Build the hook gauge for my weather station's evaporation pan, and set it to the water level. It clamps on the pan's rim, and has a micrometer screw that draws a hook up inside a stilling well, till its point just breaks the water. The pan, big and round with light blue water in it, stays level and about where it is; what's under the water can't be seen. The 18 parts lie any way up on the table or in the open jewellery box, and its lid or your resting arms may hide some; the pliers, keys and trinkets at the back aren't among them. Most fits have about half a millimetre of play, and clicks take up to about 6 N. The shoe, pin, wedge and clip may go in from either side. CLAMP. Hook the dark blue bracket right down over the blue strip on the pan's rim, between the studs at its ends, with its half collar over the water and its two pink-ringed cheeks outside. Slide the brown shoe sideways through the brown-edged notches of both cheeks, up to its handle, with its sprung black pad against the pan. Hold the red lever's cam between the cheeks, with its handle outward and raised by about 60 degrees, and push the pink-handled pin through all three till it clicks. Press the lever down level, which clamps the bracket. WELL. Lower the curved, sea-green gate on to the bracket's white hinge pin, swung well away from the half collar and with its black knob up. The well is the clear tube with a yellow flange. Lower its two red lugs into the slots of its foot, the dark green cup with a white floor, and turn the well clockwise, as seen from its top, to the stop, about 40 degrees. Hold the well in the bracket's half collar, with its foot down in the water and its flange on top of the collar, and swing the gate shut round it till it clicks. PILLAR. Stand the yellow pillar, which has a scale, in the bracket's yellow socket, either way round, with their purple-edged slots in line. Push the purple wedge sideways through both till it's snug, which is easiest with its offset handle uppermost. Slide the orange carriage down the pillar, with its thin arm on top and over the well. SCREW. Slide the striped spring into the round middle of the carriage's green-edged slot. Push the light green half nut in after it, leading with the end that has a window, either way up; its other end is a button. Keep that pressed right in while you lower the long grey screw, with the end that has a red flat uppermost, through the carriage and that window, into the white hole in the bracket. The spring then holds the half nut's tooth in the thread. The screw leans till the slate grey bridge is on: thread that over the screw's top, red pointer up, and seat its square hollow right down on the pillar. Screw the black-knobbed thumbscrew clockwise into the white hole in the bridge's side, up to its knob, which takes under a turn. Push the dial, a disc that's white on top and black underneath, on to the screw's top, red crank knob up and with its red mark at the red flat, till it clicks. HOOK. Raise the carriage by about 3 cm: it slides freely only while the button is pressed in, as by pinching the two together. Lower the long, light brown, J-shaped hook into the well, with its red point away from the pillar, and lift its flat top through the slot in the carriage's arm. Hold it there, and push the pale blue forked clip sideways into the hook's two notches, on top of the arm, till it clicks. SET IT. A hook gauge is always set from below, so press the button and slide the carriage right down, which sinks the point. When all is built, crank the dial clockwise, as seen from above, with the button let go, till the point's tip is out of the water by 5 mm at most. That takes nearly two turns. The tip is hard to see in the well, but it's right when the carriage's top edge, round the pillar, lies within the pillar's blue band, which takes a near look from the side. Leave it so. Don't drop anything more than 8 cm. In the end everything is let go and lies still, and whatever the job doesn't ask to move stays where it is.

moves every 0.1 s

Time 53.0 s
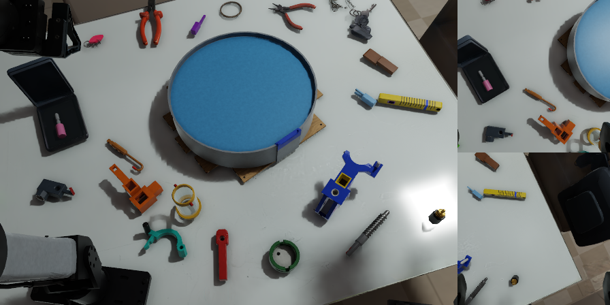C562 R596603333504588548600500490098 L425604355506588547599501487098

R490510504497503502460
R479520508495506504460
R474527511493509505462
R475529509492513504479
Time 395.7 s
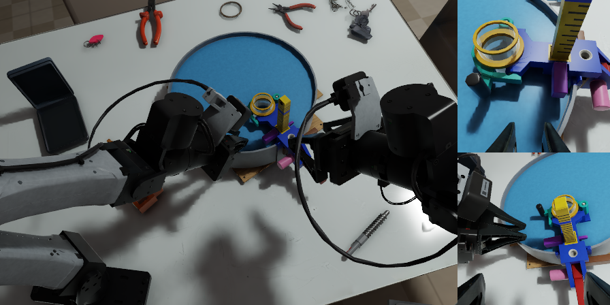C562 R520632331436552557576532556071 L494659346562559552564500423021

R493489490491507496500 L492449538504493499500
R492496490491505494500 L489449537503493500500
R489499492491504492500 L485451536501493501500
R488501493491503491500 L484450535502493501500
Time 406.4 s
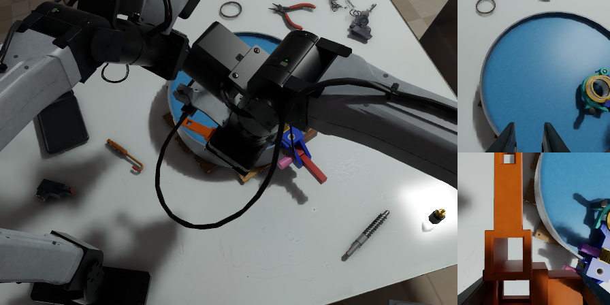C562 R493633329474593526553492584060 L472627369535575556583503444020

R535479516503508502490
R533482516503509503490
R535485519502511505490
R540484525502514506490
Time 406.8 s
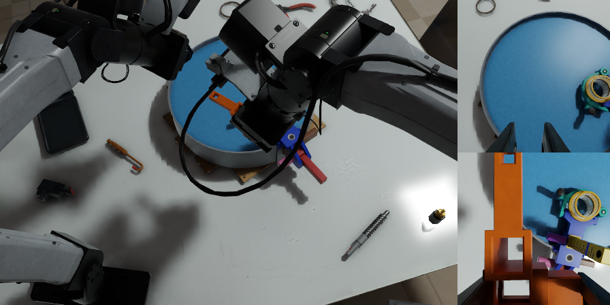C562 R503630337476592530563491577060 L472627369535575556583503444020

R529484516502511506490
R526485514502511508490
R528487516502512510490
R533488518501514510490
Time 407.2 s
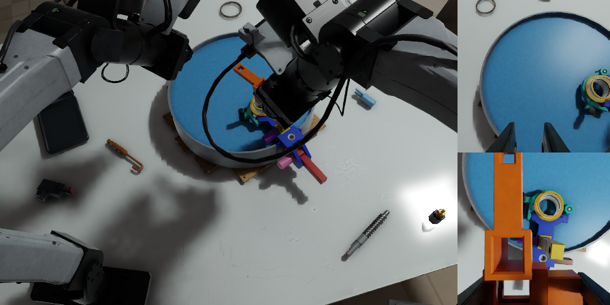C562 R511628346474590535573494568060 L472627369535575556583503444020

R528495512501512509490
R519504506501509508490
R512510499500505506490
R509511495499503504490
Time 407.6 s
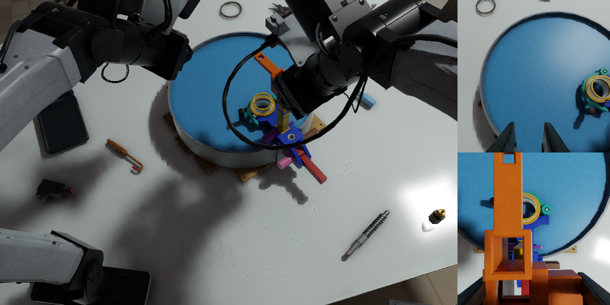C562 R516632350473588538579497562060 L472627369535575556583503444020

R507503494500502503490 L510506497501498493500
R506494494501502503490 L520512493502496486500
R505489496502502503490 L524522484499495481500
R505489496502501503490 L526530477495495478500
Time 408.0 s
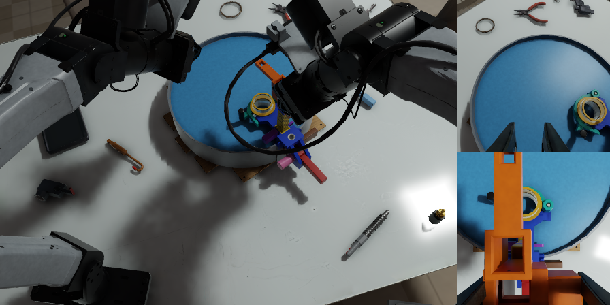C562 R516635350473589537579498562060 L476627370543564564585495448020

R505489496502501503490 L525530475494496476500
R506489495501501503490 L525529472492496476500
R505490497 L524528469491498476500
R503495498 L523528468490499475500
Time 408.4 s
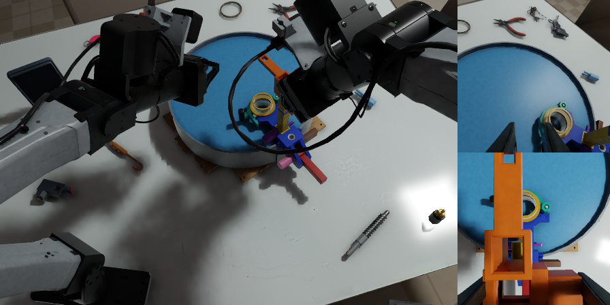C562 R517632349471587539579499561060 L483632364555550567583474452020

R501501498 L520528466489500475500
R501503498 L519529465488501476500
R501502498 L513524473489502484500
L511523474489503486500
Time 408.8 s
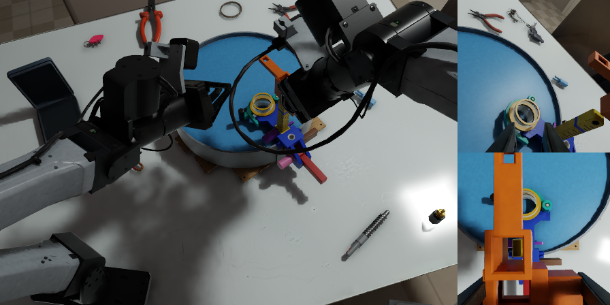C562 R518632349471587539579500561060 L488636357564538566575453454020

L511519475491503486500
L512520472491504486500
L509520478491504491500
L509519482491504493500
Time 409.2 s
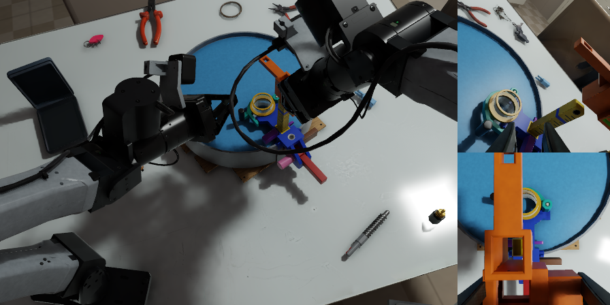C562 R518632349471588538579500561060 L490638353570531565567441456020

L510516484492504494500
L511518484492504494500
L510522484492504496500
L510524485491504497500
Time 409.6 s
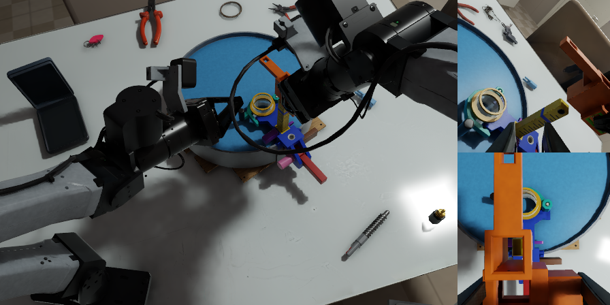C562 R518632349471588538579500561060 L493638351573526563561435456020

L509524486492504497500
L508522487492504497500
L506522488493504500500
L504520488494504501500
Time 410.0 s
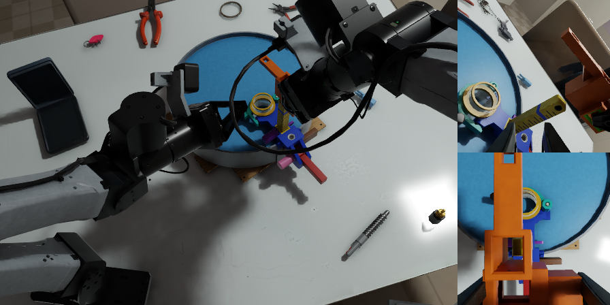C562 R518632349471588538579500561060 L494639350574524562558431457020

L504518489495504501500
L503518489495504502500
L503518489495504502500
L503518489496503503500
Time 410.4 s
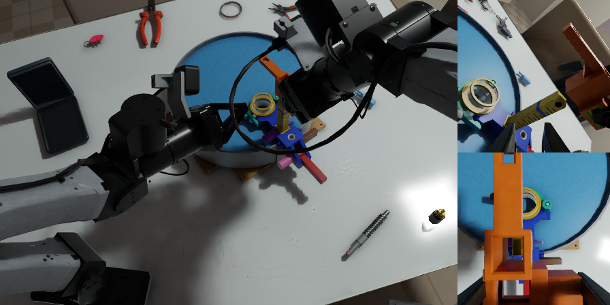C562 R518632349471588538579500561060 L495641349575525561558430458020

L503514492496503502500
L502508496
L500503498
L500502499
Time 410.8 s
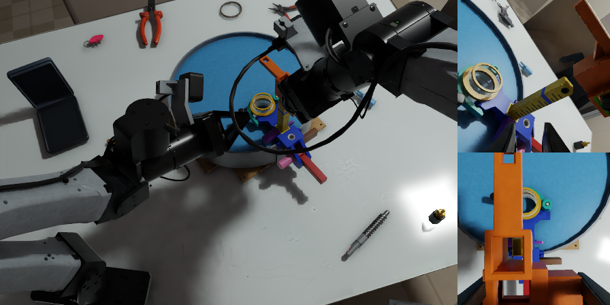C562 R518632349471588538579500561060 L495643347576528559557429459020

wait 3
R500503500
R500506500
R500508500
R500507501
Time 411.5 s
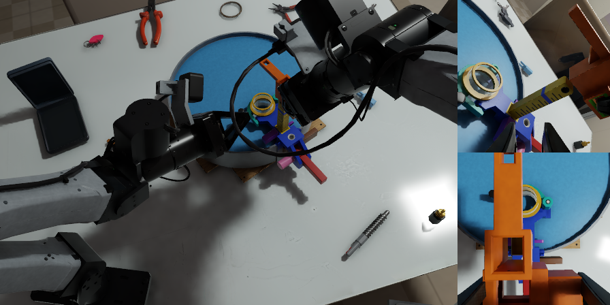C562 R518634348471588538579500561060 L495643347576528559557429459020

R500506501
R500504501
R500503501
hold
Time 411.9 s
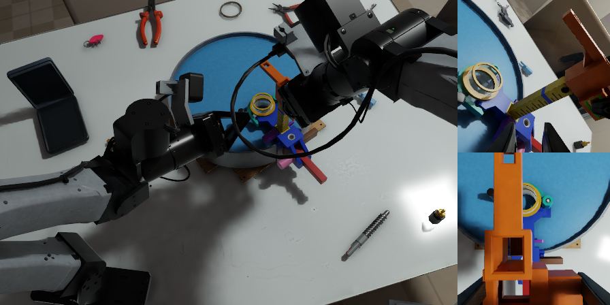C562 R518635348471588538579500561060 L495643347576528559557429459020

hold
hold
hold
hold
hold
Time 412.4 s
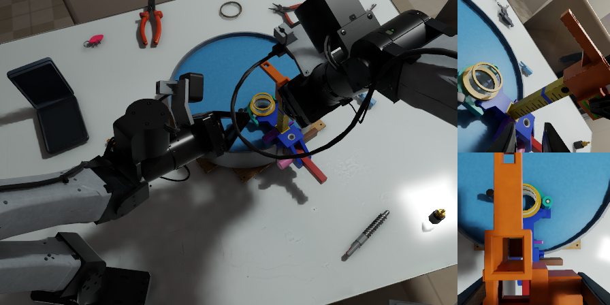C562 R518635349471588538579500561060 L495643347576528559557429459020

hold
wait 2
R500501500500500501490
R500502500
R500503499
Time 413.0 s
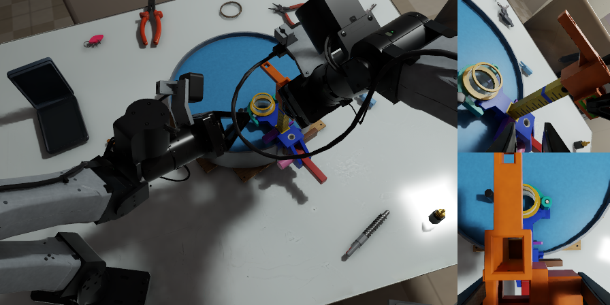C562 R518636349471588538580500561060 L495643347576528559557429459020

R499503499
R499503498
R499502498
hold
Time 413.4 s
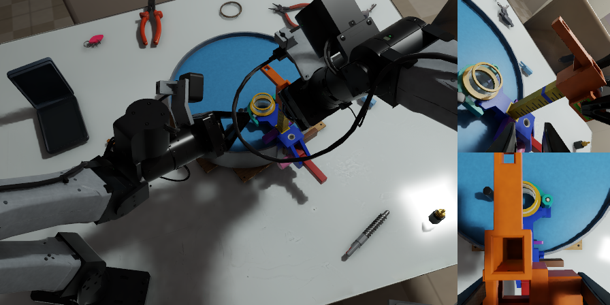C562 R518638349471588538580500561060 L495643347576528559557429459020

R499498499
R499497499
R499497499
R499498499
hold
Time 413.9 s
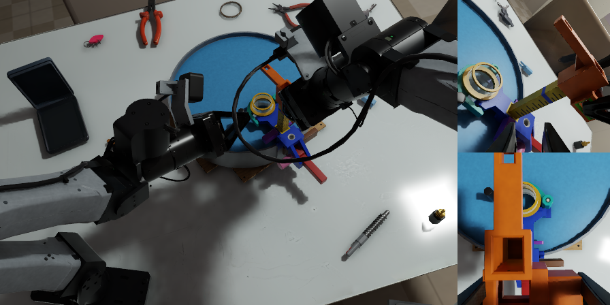C562 R518637349470587538580500561060 L495643347576528559557429459020

hold
R498503500
R497505500499499499490
R498508499
R498511499
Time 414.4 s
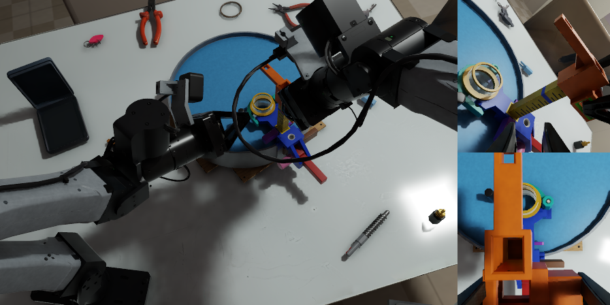C562 R518637349470587539579501561060 L495643347576528559557429459020

R498514499
R498514499
R498514499
R498515499
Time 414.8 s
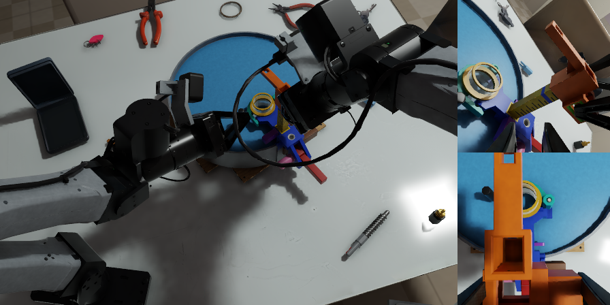C562 R518640349470587539579501561060 L495643347576528559557429459020

R499516499
R499516499499499499490
R499513499
R499510499
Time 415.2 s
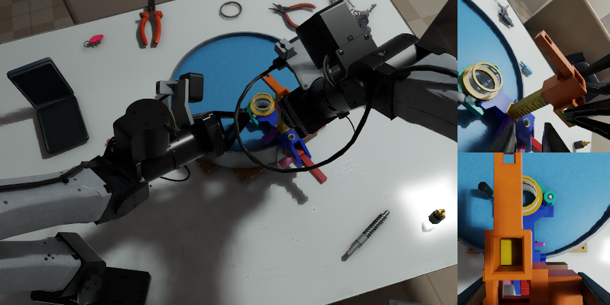C562 R518643349470587539579501561060 L495643347576528559557429459020

R499506499
R498506499
R499506499
R499506499
R499505499
R498505500
R498504500
R499504500
R500504500
R500504501
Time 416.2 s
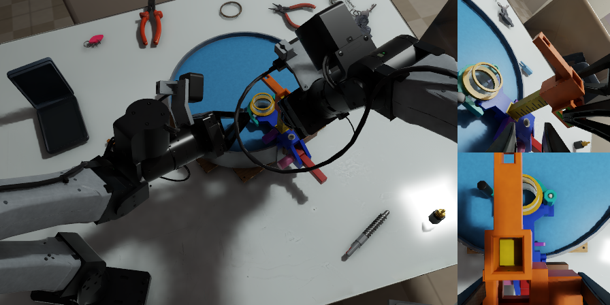C562 R518643349470587538579501561060 L495643347576528559557429459020

R500504501
R500502500
hold
hold
R500505500
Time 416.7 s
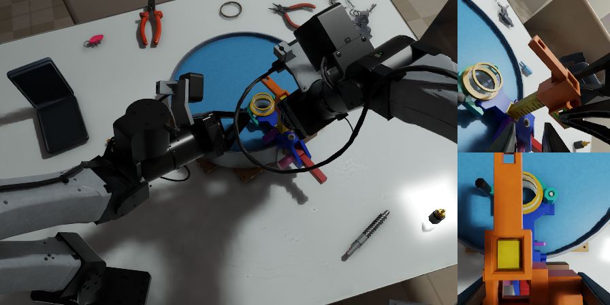C562 R518644349470588538579501561060 L495643347576528559557429459020

R499511500499500500490
R500516499
R500519499
R500520499
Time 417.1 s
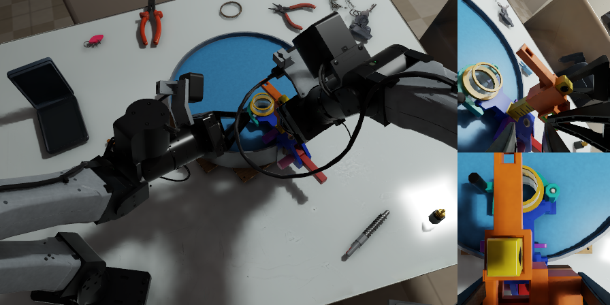C562 R518649349470588538579501561060 L495643347576528559557429459020

R500519499
R500513499
R500511499
R499509499
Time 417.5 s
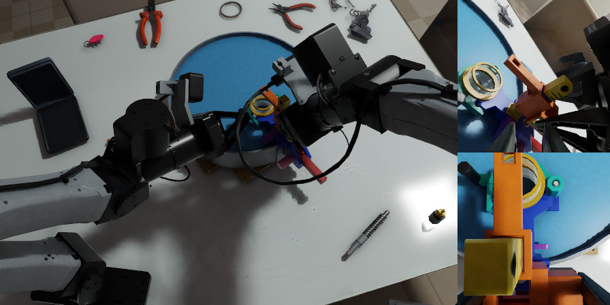C562 R518653349470588538579501561060 L495643347576528559557429459020

R499511499
R500510499
R500509499
R500509499
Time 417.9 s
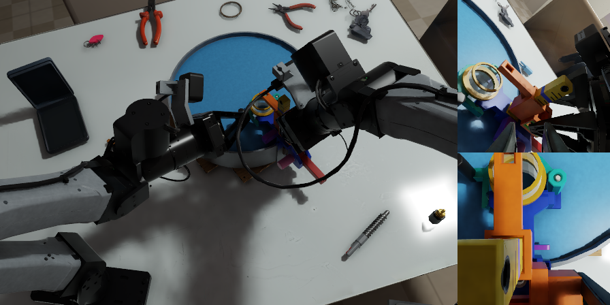C562 R518656349470588538579501561060 L495643347576528559557429459020

R500509499
R500506499
R500504499
hold
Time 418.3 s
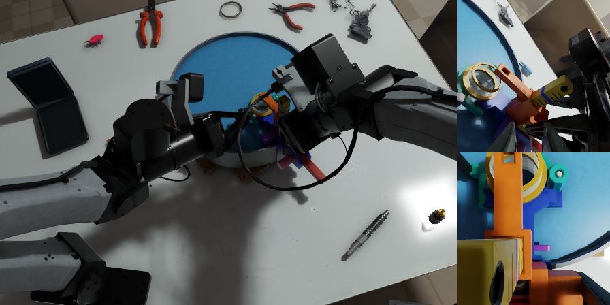C562 R518657349470588537579501561060 L495643347576528559557429459020

hold
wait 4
R500500500500500501514
R500500500500500500509
R500500499500500500505
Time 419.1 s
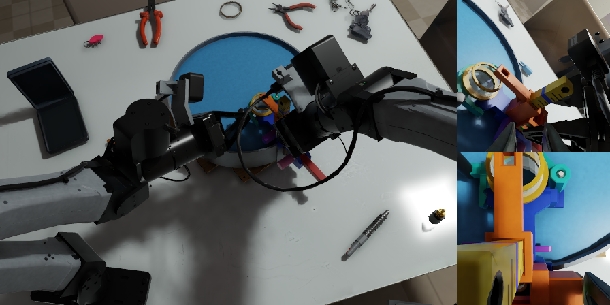C562 R517658349470588537579501561069 L495643347576528559557429459020

hold
hold
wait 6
R504490496 L486501506501496502506
R508480492 L472503513502491504506
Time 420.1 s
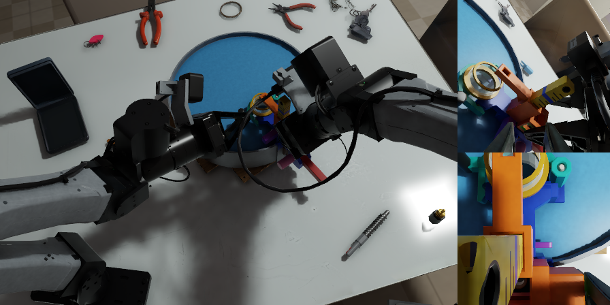C562 R518658348471588536579501561068 L495644347576528559558429459022

R510470490 L461504517504488505500
R505467496504500503500 L469502513504491504500
R506459502506500503500 L468505514503491506500
R509454504505500503500 L464507518502489507500
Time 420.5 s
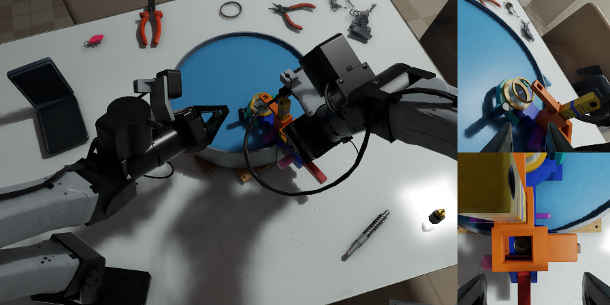C562 R522654343473591532579501561068 L484645352567530568565433465025

R511443507506500503500 L458508521503487508500
R506446511508500505500 L469506515503491507500
R501460511508500505500 L468507513502491507500
R499475507505500504500 L463507514502489508500
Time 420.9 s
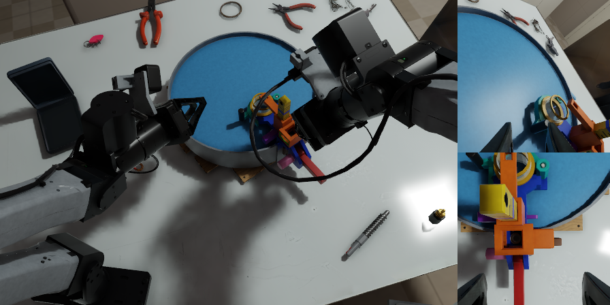C562 R524644344472590535579501561068 L474647358557533575573437472025

R500482505503500503500 L457508517501487509500
R499482506504500503500 L468506512501490508500
R499481507504500503500 L466506511501490508500
R499481507505500503500 L461505512502489508500
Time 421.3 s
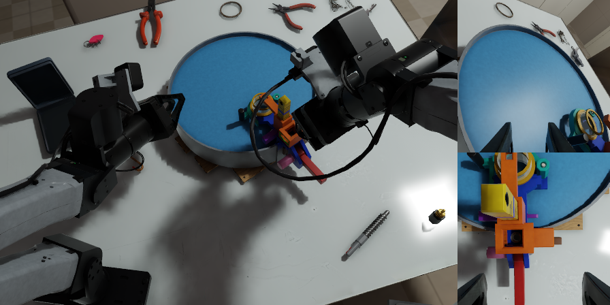C562 R524643344472589535579501561068 L463649362546537581580442482025

R499484506504500503500 L453506513501486509500
R500489503503500502500 L465505508501490508500
R500493502 L465506506500490508500
R500497501 L460506506500489509500
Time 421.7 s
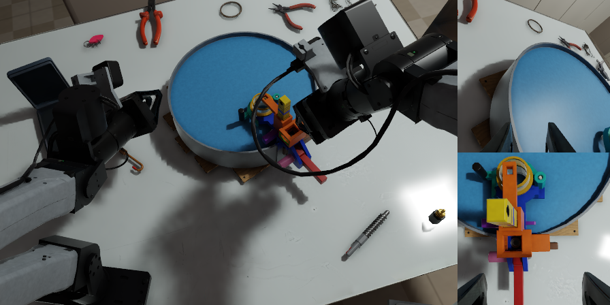C562 R524640345470588538579501561068 L451651366533540585585448491025

L453508507499487510500
L464505505500490508500
L464506503499490508500
L459508502497489508500
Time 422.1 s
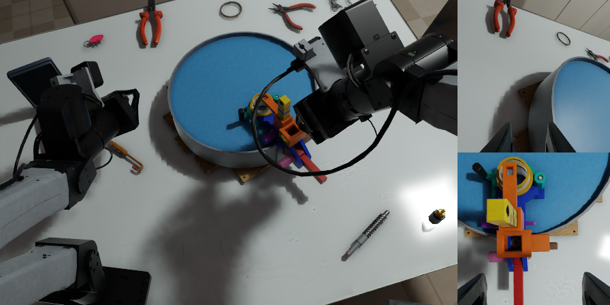C562 R524640345470588538579501561068 L439653367521543588589454502025

L452510501496487509500
L464506501498490508500
L465504500498491508500
L460506498497489508500
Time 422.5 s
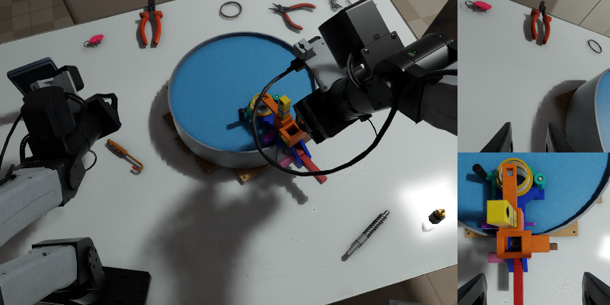C562 R524640345470588538579501561068 L427656367508547588590460514025

L452507497496487509500
L464504498497490507500
L464503496496491507500
L460503494496490508500
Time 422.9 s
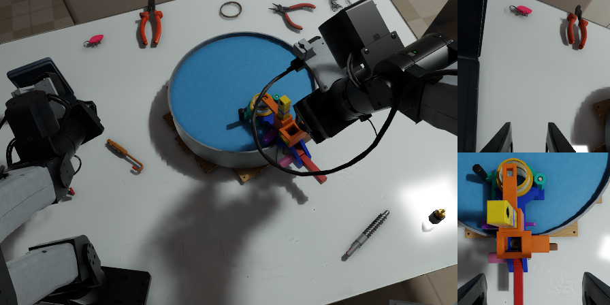C562 R524640345470588538579501561068 L416660365495552585590466526025

L453502493496488509500
L464498497498491507500
L464499494497491507500
L460498492496490507500
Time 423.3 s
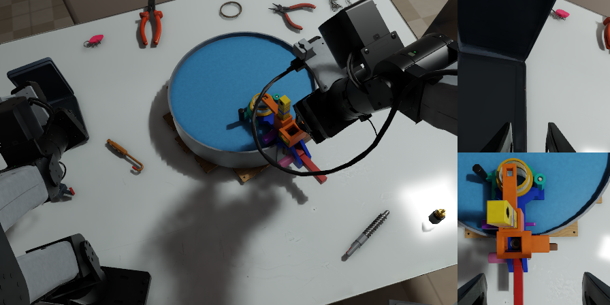C562 R524640345470588538579501561068 L406662362485555582589471536025

L454499489495488508500
L464495494497491507500
L464495492497491507500
L460497488496490507500
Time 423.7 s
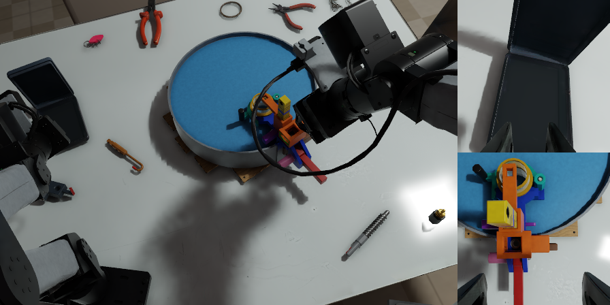C562 R524640345470588538579501561068 L394665357473560575585478548025

L455499484495488507500
L465497489496492506500
L466496487495492506500
L463497484495491506500
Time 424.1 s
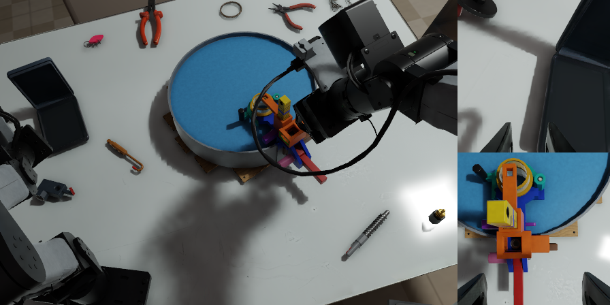C562 R524640345470588538579501561068 L385667352465563569581483557025

L458499479494489506500
L467497485495492505500
L468497483495492505500
L465498480494491505500
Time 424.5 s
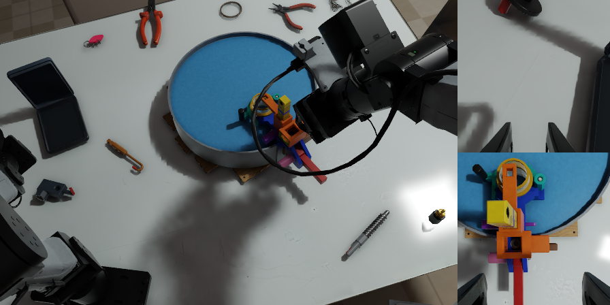C562 R524640345470588538579501561068 L375670344456567560574489566025

L462501476493490505500
L468499481494492505500
L472499485495494504500
L473498487496494504500
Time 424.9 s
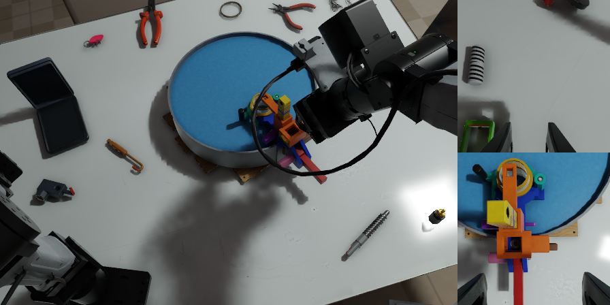C562 R524640345470588538579501561068 L368672338451570552569494572025

L474498488496495503500
L476497491497495504500
L478495493498496504500
L481495494498496503500
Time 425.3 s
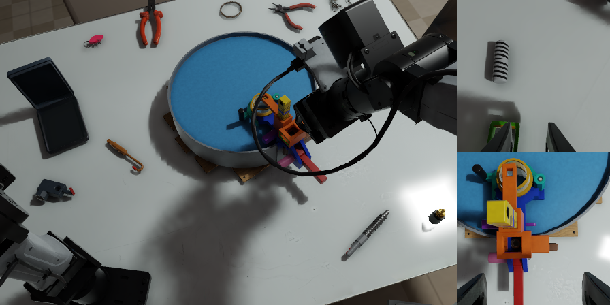C562 R524640345470588538579501561068 L363675334449572547565497576025

L481494494499497503500
L481493495499497504500
L482495495499497503500
L483494496499497503500
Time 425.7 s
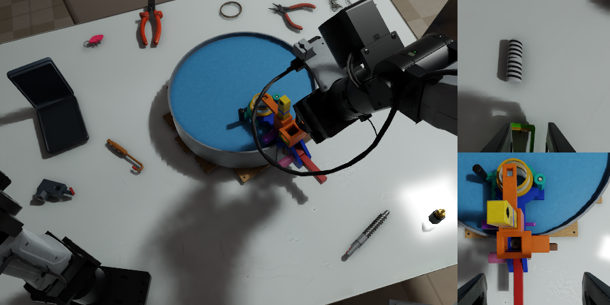C562 R524640345470588538579501561068 L361676332448573544564499577025

L484492497499497504500
L486491498500498504500
L487491499500498504500
L487491499500498503500
